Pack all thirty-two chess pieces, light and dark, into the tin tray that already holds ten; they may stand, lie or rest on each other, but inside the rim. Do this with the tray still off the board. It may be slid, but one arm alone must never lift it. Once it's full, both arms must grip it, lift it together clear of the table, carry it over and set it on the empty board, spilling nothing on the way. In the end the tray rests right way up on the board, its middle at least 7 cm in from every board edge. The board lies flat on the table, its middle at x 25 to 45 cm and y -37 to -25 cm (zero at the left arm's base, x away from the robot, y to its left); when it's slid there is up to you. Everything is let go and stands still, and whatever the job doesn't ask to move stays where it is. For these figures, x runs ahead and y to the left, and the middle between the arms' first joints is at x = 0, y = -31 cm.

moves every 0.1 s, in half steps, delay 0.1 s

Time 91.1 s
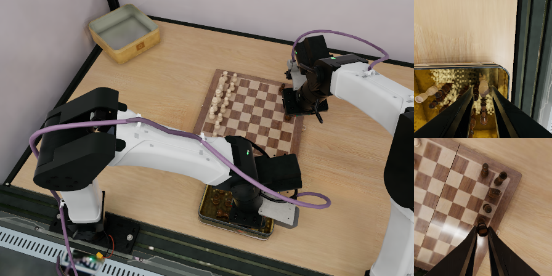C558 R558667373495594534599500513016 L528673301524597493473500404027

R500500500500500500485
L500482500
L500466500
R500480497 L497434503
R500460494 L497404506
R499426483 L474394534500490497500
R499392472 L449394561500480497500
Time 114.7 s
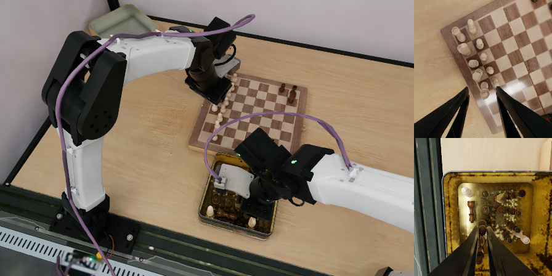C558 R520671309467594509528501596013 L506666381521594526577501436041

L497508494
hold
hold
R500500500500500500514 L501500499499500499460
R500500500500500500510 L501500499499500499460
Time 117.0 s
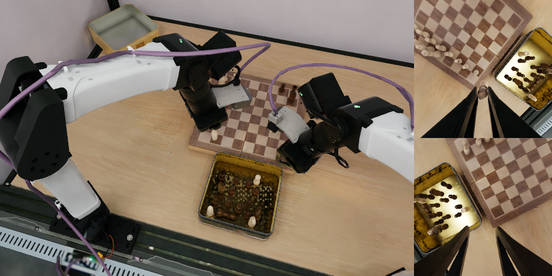C558 R551657339476593529580502560041 L509652342526596507521502402014

R569478667517592505500 L550490358494590503490
R555480673519588504500 L545492370494582503490
R551480675517584502500 L544496382496574502490
R550478664516560501500 L539506411496550499490
R550478652514540499500 L531518434497530497490
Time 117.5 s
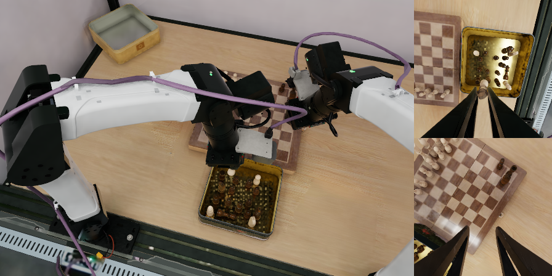C558 R557658370489590541598502521041 L517654320523597495477500403014

R547488620510522498500 L520518461496514496490
R543498592506514497500 L513520477497508494490
R533504555501508496500 L507516487
R525506534501506496500 L507508490
R522498518501504496500 L507502493
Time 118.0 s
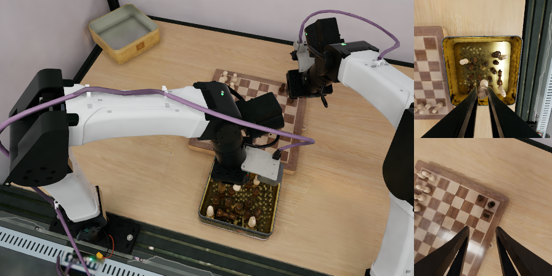C558 R560661384492590543599502514041 L519657318524597494473501404014

R522488512504504496500 L504500493
R522480512504504496500 L501500490
R523480513505504494500 L501500490
R523480513505504494500 L500500489
R523480513504504496500 L498500490
R520480513506504497500 L498500490
R520480513506504497500 L498500490
R522480512504504496500 L498500490
R522482512504504496500 L500500492
R522480512504504496500 L500500492
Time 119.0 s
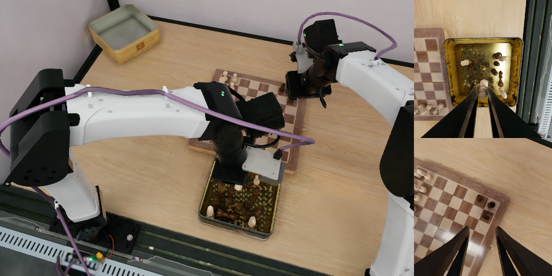C558 R560662384492590543599502514041 L519657317524597494473501404014

R522480512504504496500 L500500492
R522482512504504496500 L501500493
R522482512504504496500 L500498494
R522482512504504496500 L500498494
R522482512504504496500 L500498494
R522482512504504496500 L500498494
R520484511504504496500 L500498494
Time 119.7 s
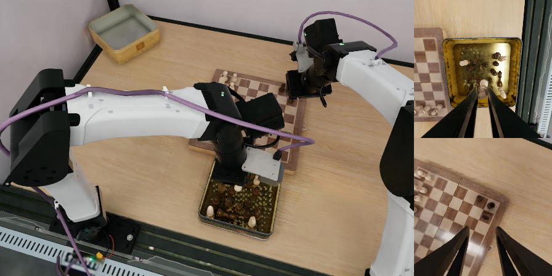C558 R561661385492589544599502514041 L519657317524597493473500404014

R514490505 L500498494
R508498500 L501498496
R504498498 L501498496
hold
hold
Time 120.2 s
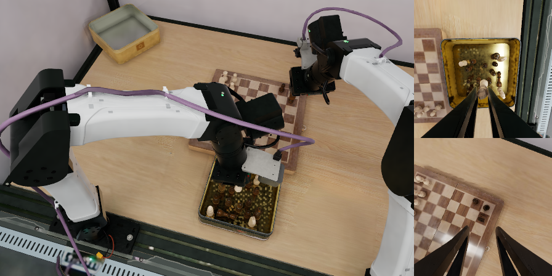C558 R562660386493589545599501512041 L519657317525597492473499404014

R500512503 L501516499
R496526507500498497500 L501532499
R495542512 L501548499
R492552517 L504552498
R491550516 L510548501
R492544514 L511540502
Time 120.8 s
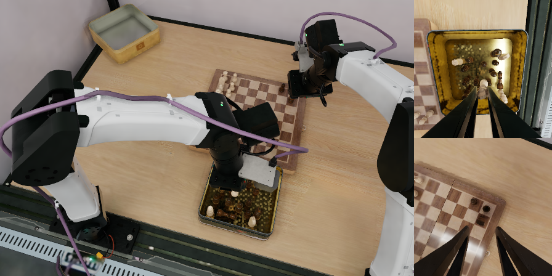C558 R562666388494590543599501512041 L518666316523597492473498404014

R492534512 L513528504
R493530507 L511518502
R493524505 L510510501
R494518500 L507506501
R494514500 L506504500
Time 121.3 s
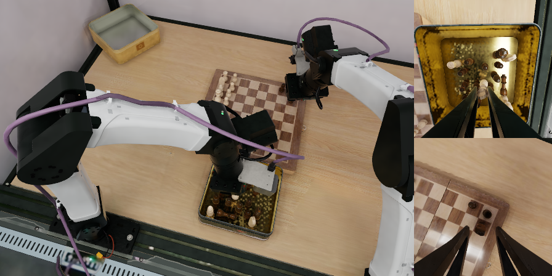C558 R562669389494589544599501512041 L519669316525597492473499404014

R494514497 L503504500
R494514497 L501506499
R494514497 L501506499
R494514497 L501506499
R494514497 L501504499
R494514497 L501504499
R494514497
R494514497
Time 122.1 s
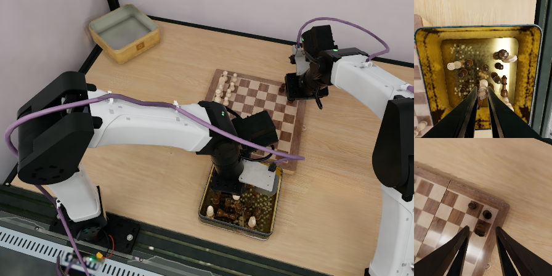C558 R562669389494589545599501512041 L519669316525597492473499404014

R497514497
R500510497
R499504499
hold
hold
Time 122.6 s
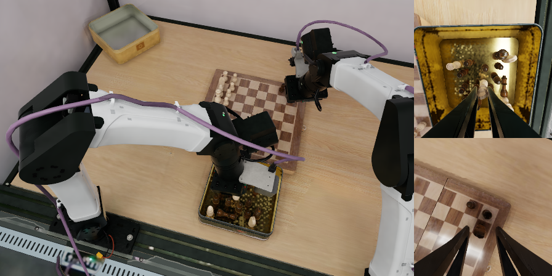C558 R562670389494589545599501512041 L519669316525597492472499404014

hold
R499500499500498500460 L501500501500500500514
R499500499500498500460 L501500501500500500510
R497498500501498501476 L501500501500500500509
R497498500501498501483
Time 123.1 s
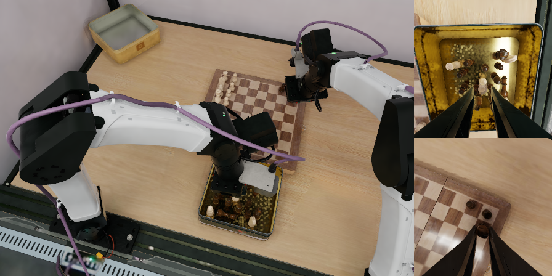C558 R562671389494589545599500512017 L519670316524597492472499404024

R499498499500498500483
R499498499500498500483
R500476494 L501484501
R498456490 L501468501
R498420473 L497440509
R496384458 L496414516
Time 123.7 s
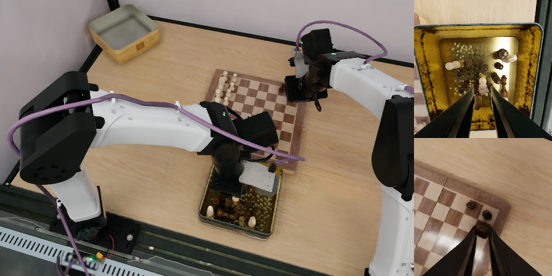C558 R562670388495590543599500512017 L519667316524597492472499404024

R490376414500480500490 L481410547501488499500
R479374382506464500490 L460416575501478499500
R470402350504440501490 L442440604501454499518
R462438332500424500490 L436456613503436497518
R453466336499414501490 L439468613503424494512
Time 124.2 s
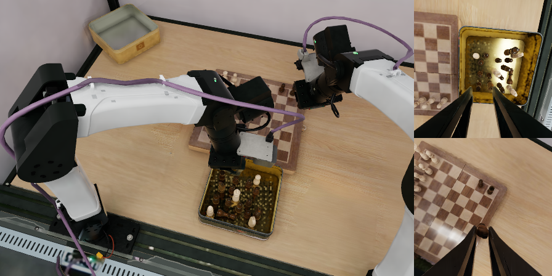C558 R561656365487590541594498535017 L514657332527596497495499400041

R447482336496408502490 L442474615504416496500
R426480341496404502490 L445482621504410496500
R411476346497404503490 L451486626507406495500
R398478348497404503490 L465484634507404495500
R396484344494404503490 L478484641508404494500
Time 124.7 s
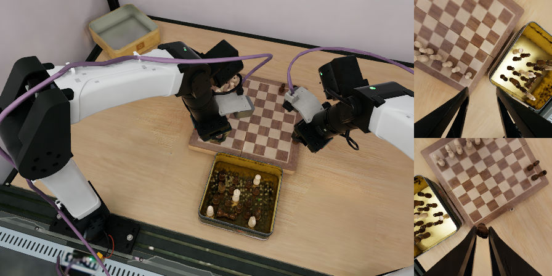C558 R550655340471592528566498575017 L505655350526596510541498409041

R407490354492414503490 L494482647510410495500
R415494362492426503490 L501480649510416495500
R438508388493450505490 L502480639510440495500
R453520407493472505490 L499482630508460497500
R474520440495488506490 L493494605507478501500
